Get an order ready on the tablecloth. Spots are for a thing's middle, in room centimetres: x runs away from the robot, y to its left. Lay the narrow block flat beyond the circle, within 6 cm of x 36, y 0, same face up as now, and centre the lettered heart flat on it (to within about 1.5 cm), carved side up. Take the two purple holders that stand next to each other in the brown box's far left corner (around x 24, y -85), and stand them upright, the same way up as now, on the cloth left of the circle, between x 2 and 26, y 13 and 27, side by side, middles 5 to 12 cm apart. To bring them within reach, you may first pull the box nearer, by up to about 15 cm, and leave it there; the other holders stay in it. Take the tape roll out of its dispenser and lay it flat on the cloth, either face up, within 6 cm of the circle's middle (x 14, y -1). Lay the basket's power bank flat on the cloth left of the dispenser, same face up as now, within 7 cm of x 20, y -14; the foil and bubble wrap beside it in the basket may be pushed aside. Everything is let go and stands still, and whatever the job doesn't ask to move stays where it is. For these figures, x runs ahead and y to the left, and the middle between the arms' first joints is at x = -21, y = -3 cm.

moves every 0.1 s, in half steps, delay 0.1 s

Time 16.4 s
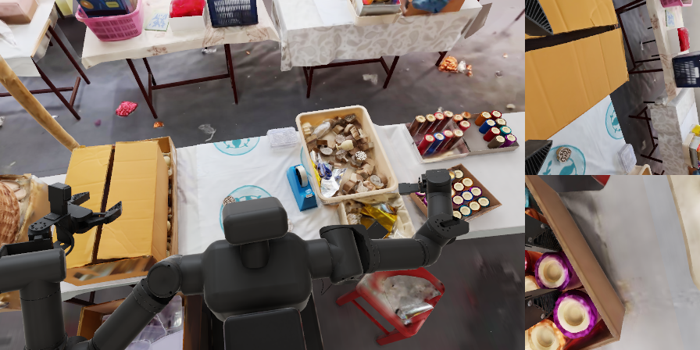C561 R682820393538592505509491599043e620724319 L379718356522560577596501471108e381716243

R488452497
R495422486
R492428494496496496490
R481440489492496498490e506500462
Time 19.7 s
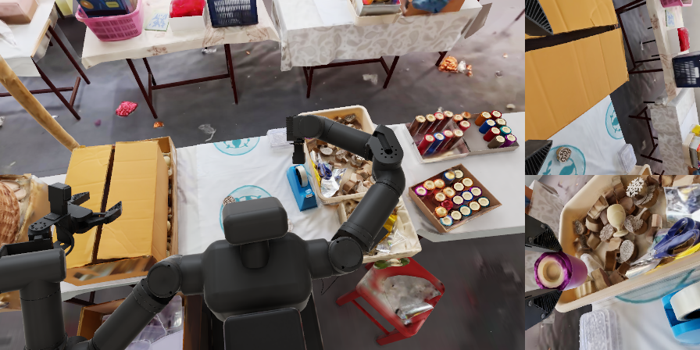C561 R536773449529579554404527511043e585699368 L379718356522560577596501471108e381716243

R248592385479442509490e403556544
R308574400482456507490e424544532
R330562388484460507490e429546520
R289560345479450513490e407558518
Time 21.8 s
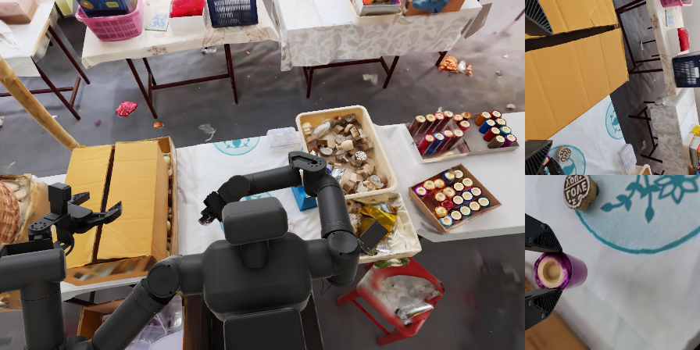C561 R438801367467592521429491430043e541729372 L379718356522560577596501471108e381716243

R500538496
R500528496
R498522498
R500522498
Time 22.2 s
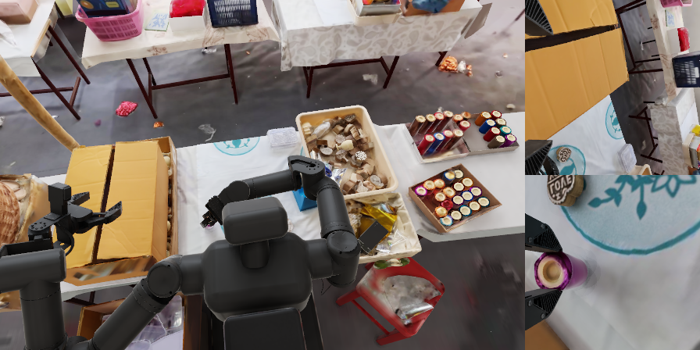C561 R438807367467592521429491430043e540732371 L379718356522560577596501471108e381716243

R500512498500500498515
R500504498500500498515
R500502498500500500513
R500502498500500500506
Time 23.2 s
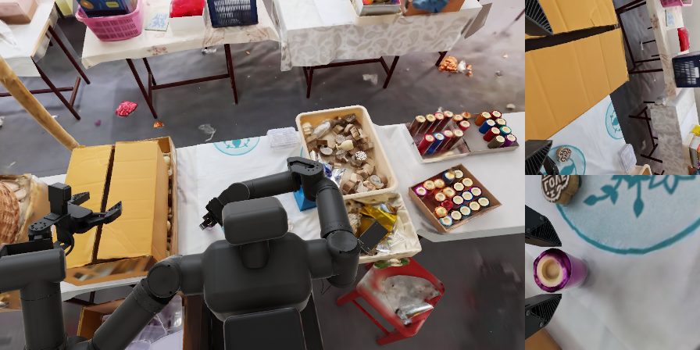C561 R439808366468593521429491430057e541732371 L379718356522560577596501471108e381716243

R539406510
R547410521
R529446518
R505478510
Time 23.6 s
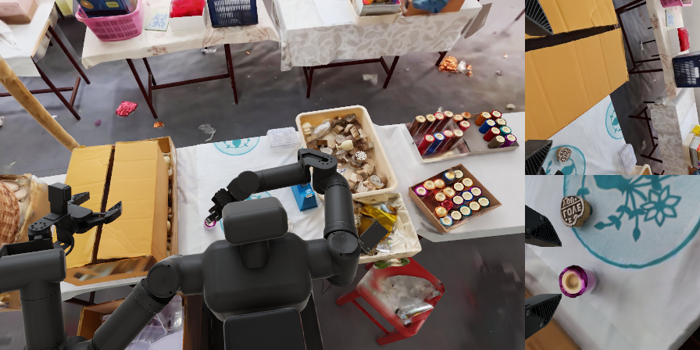C561 R447791368468592521429491430057e549726374 L379718356522560577596501471108e381716243

hold
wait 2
R513500521492514500500e514508497
R548510571470556498500e547534487
R611536623444604493500e586562469
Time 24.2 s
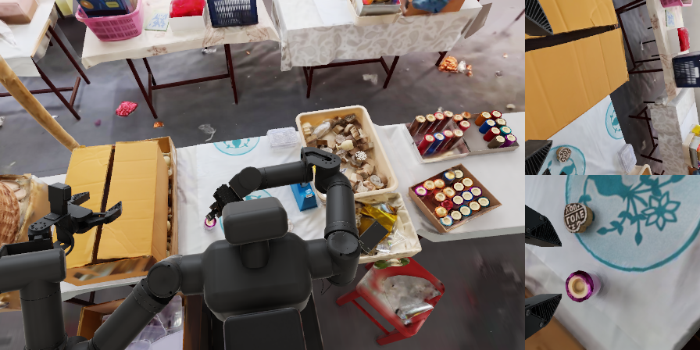C561 R450791371470594519423488438057e553727373 L379718356522560577596501471108e381716243

R678568633425628483500e611576451
R722588601417630479500e616572437
R715582553425610479500e602554436
R649556517449568487500e567532454
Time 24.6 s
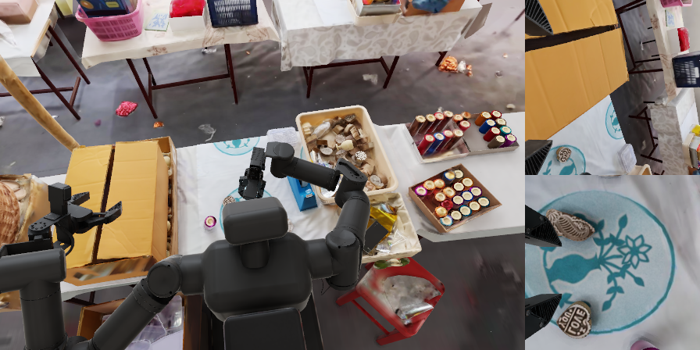C561 R492805394487597480407494535057e572739364 L379718356522560577596501471108e381716243

R560524502478528495500e527512480
R512506499496506500500
hold
hold
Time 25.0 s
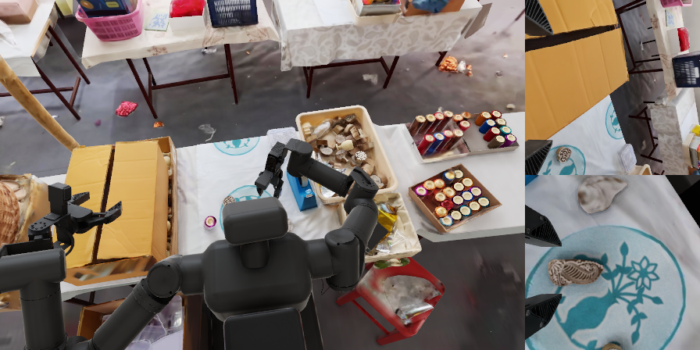C561 R499808394486595473411500546057e579742360 L379718356522560577596501471108e381716243

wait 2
R495526490500500500506
R491550477500498500506
R493552476498498498505
R495538484e496498504
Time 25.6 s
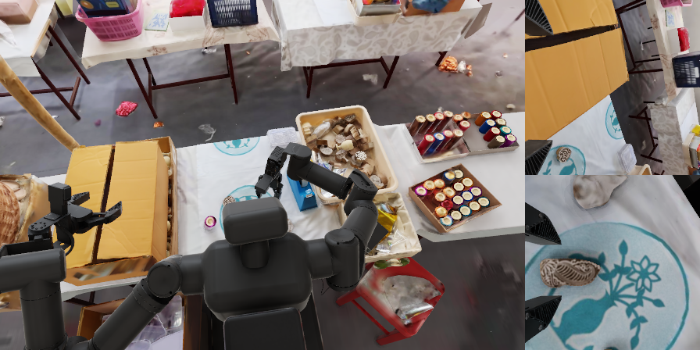C561 R498815391486595473411500546062e578744359 L379718356522560577596501471108e381716243

R495530490e498492506
R500530494
R502518496500500498460
R500508498500498500460
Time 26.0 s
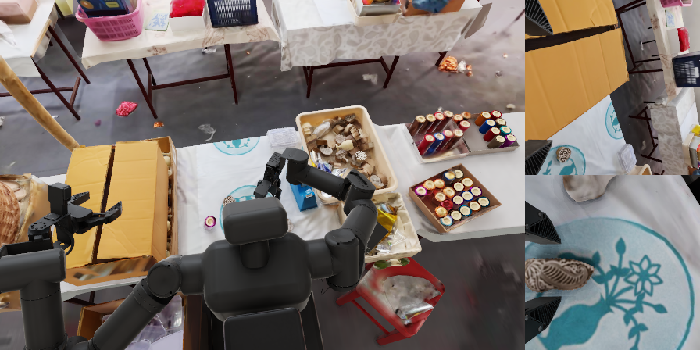C561 R497820390486595473411500546054e578744359 L379718356522560577596501471108e381716243

R498502500500498500460
R500502500500500500461
R500502500500500500461
R500502500500500500461
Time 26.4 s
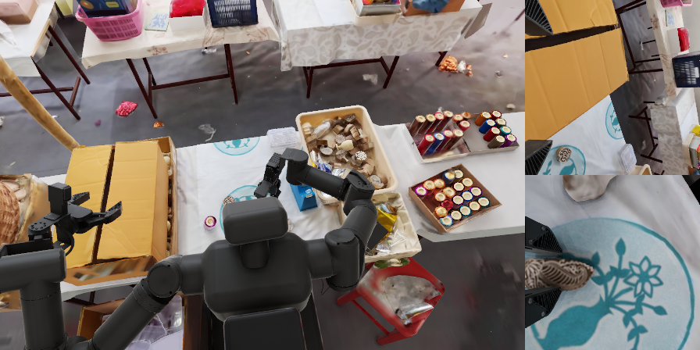C561 R497820390486595473411500545039e578744359 L379718356522560577596501471108e381716243

R493468514
R486436527
R469422552
R462430564
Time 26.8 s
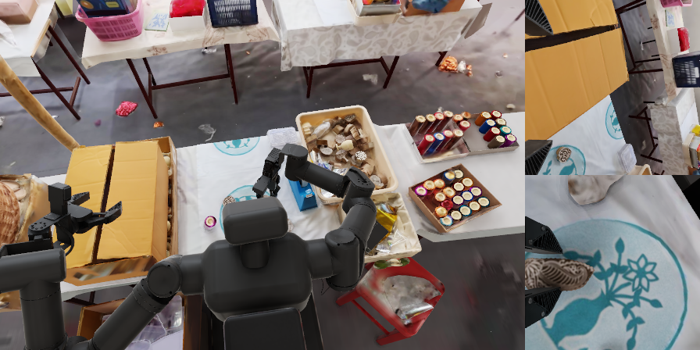C561 R495811394486595472411500545039e575741362 L379718356522560577596501471108e381716243

R475460543e470466530
R489484517e493476516
R504500504
R504502502
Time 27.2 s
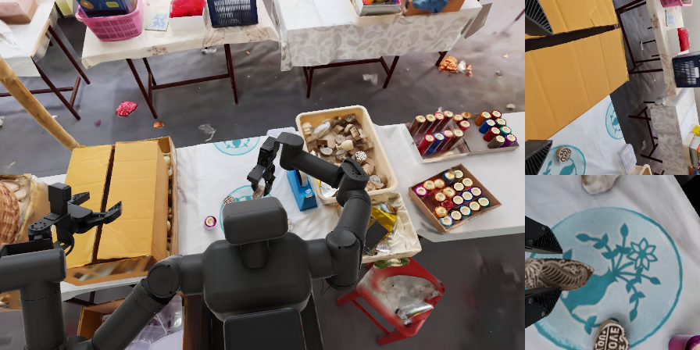C561 R491806399486595472411499545039e571737366 L379718356522560577596501471108e381716243

hold
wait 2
R493502514500518498490
R486504527500534500490
R482504529500536500490
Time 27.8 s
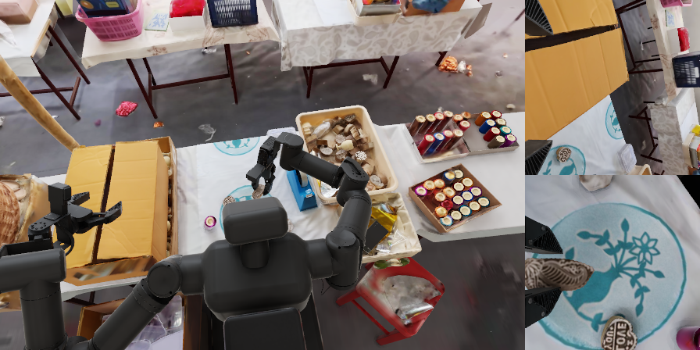C561 R490806402483595474417500556039e571737366 L379718356522560577596501471108e381716243

R484504529500536500490
R480504527500536502490e496498502
R480504527500536500490e494498504
R484504527500536498490
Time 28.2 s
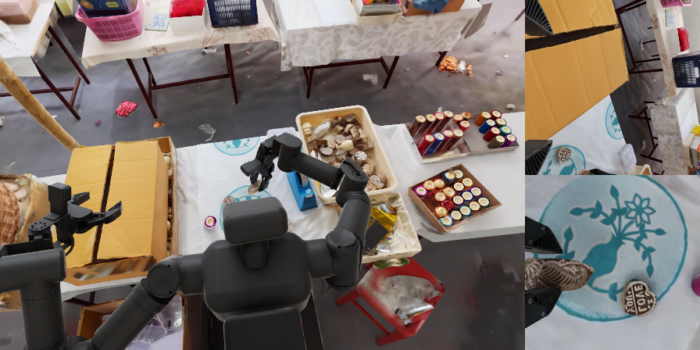C561 R488808409476595480436501577039e570738366 L379718356522560577596501471108e381716243

R478502527502536500490
R480504527502536502490
R478504527500534502490
R480504527500536500490
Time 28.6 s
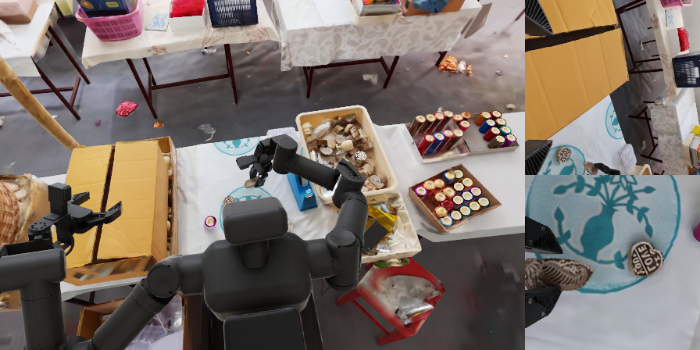C561 R485809415472595488459500591039e567740366 L379718356522560577596501471108e381716243

R480504529500536500490
R480504527500536502490
R480504529500538502490
R478504527500536500490
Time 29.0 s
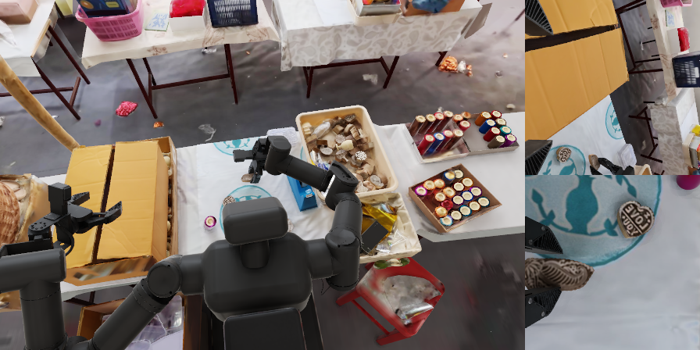C561 R482810421470595495483500599039e562742366 L379718356522560577596501471108e381716243

R478504527500536500490
R478508527500536502490
R480512529498538502490
R485522517498526502490
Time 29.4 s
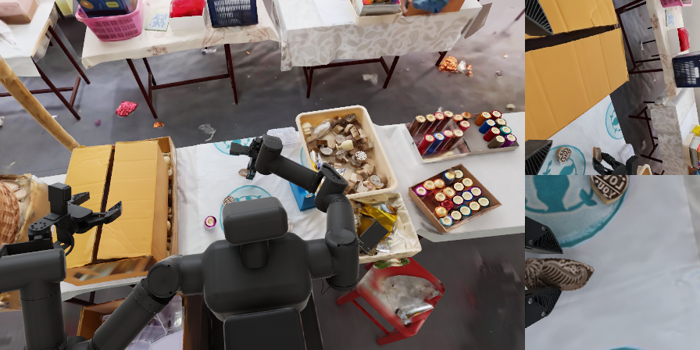C561 R479812428470595505514499599039e553745365 L379718356522560577596501471108e381716243

R488524507500512502490
R496526502498508500490
R496520502498506500490
R496516504
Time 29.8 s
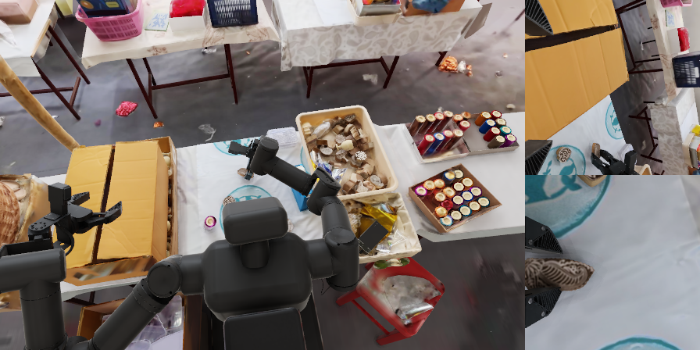C561 R477816429470595506521500598039e548746364 L379718356522560577596501471108e381716243

R496514502500504500490
R496510502
R494510502500504500490e500492506
R496510502e502492506
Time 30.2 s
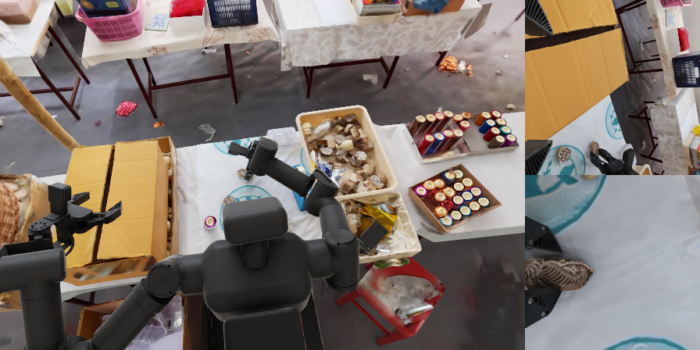C561 R477819430470595507523500597039e546747364 L379718356522560577596501471108e381716243

R502506506502502500490
R502506504
R502504500500502500525
R500500500500502500525
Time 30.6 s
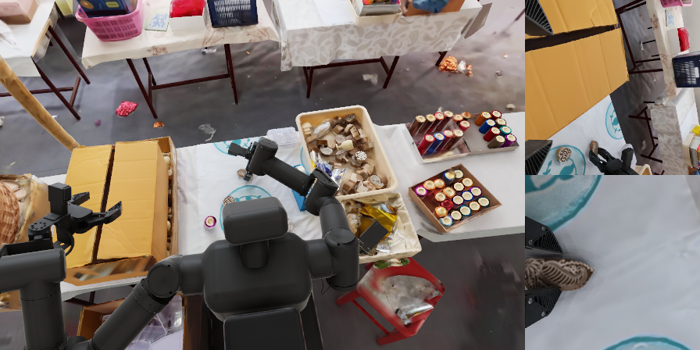C561 R476820430470595508525499597041e546746364 L379718356522560577596501471108e381716243

R500500500500500500522
R498500498500500500509
hold
hold
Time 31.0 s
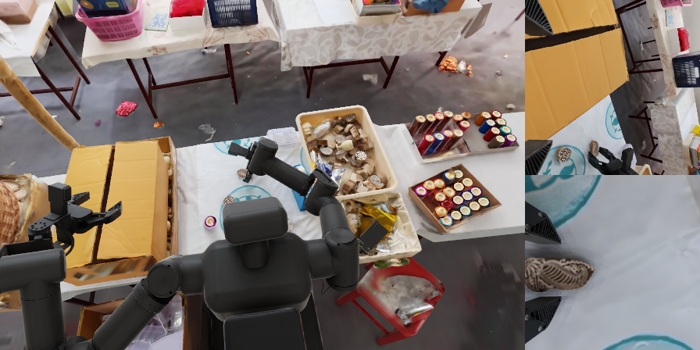C561 R477820431470595508525499597063e546746364 L379718356522560577596501471108e381716243

hold
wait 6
R503466486500494500517
R508432472500490500517
R492446461502482500512
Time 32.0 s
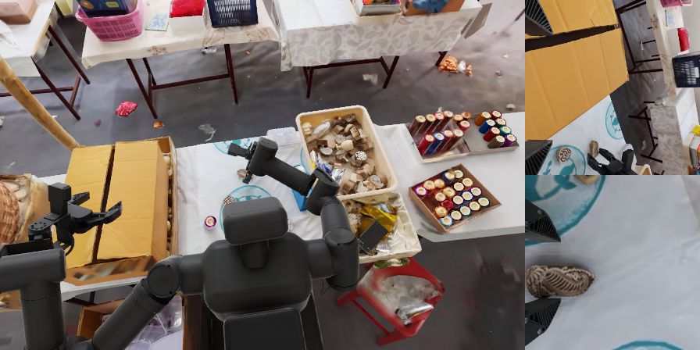C561 R477814427470595506522500598075e548746364 L379718356522560577596501471108e381716243

R475476446502474500500
R477496449498478498500
R479496453500478498500
R473494446500474500500
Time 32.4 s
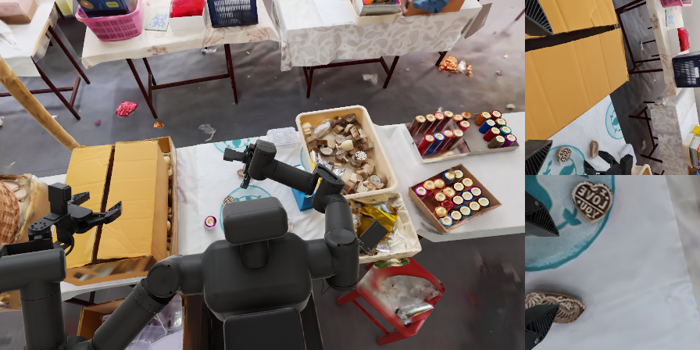C561 R472810417469595502506500600079e552745365 L379718356522560577596501471108e381716243

R477496453500480500500
R479496455500480500500
R477496451500478500500
R479496453500480498500
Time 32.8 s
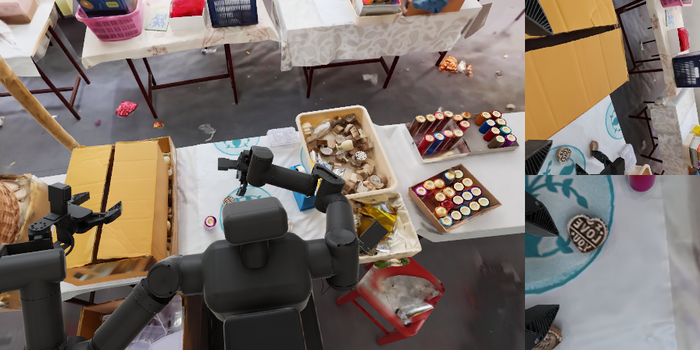C561 R467810408469595498492500600079e553744365 L379718356522560577596501471108e381716243

R490498473500488498500
R489498481500490500500
R487498477500490500500
R487498475500490500500
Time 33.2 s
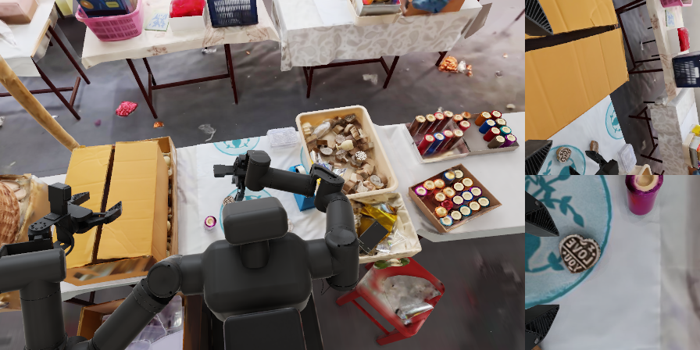C561 R464809401469595495483500599079e553744366 L379718356522560577596501471108e381716243

R489496481500492500500e500488508
R493498486500492500500e502486508
R496496492502494498500
R498500492500496498500
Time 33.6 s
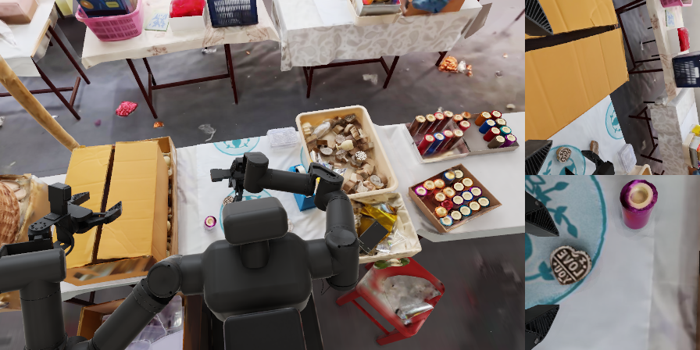C561 R461809397470595493477500597079e553743366 L379718356522560577596501471108e381716243

R496500492500496500500
R497500490500496500500
R497500490500496500500
R498500492
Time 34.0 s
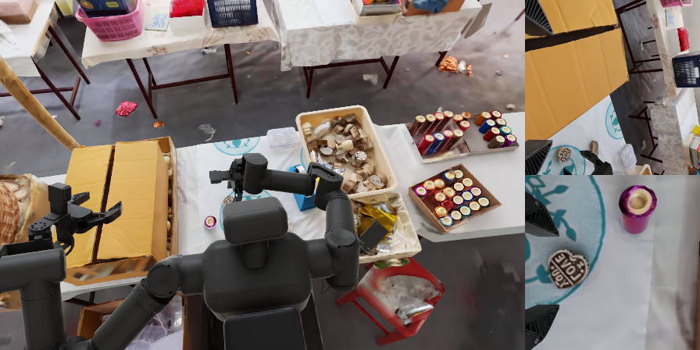C561 R461808396470595493475500597079e552742367 L379718356522560577596501471108e381716243

R498500496
hold
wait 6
R494526492
R489552485
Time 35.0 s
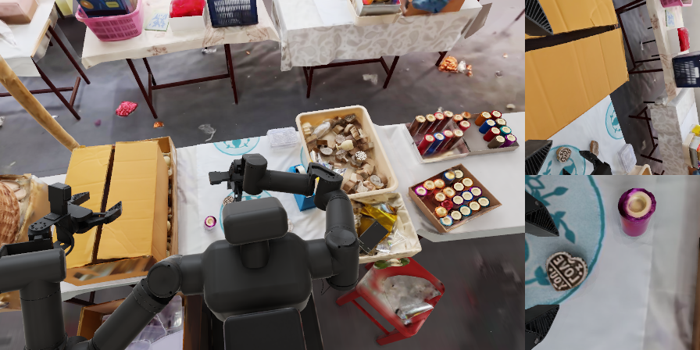C561 R460810395470595493474499597079e552743366 L379718356522560577596501471108e381716243

R489554483
R491538489
R490530495
R492532496
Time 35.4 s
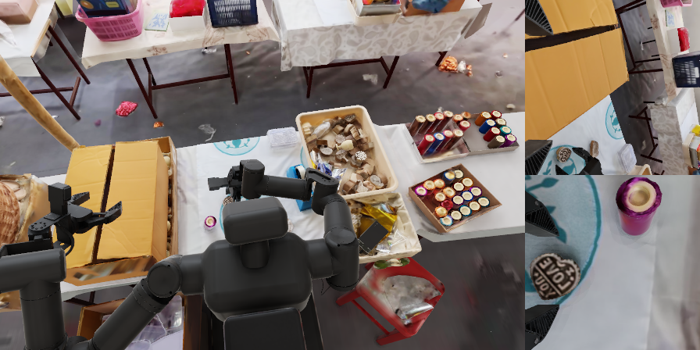C561 R458818393470595492474500597079e550746364 L379718356522560577596501471108e381716243

R496520496500498500460
R500508498500498500460
R500502502500500500460
R502502502500500500460
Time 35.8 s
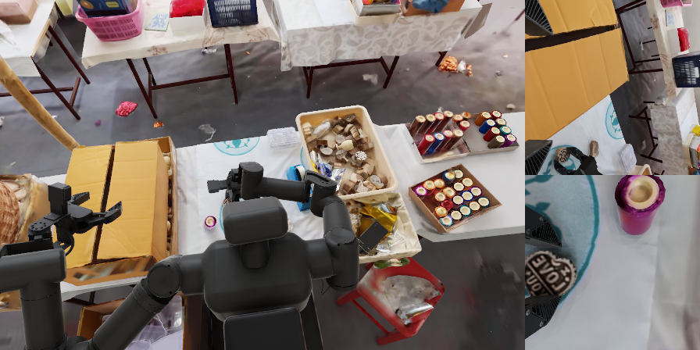C561 R457821393470595492473500596056e549748363 L379718356522560577596501471108e381716243

R502502502500500500460
R502502502500500500460
R509468515
R516434529
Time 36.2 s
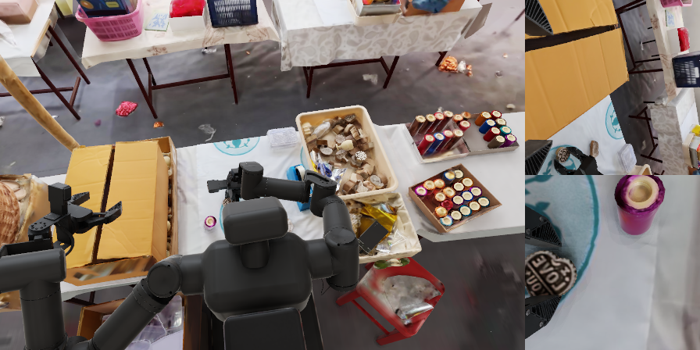C561 R457819392470595490472501596056e550746364 L379718356522560577596501471108e381716243

R521422557
R526430570
R519460547
R507484520
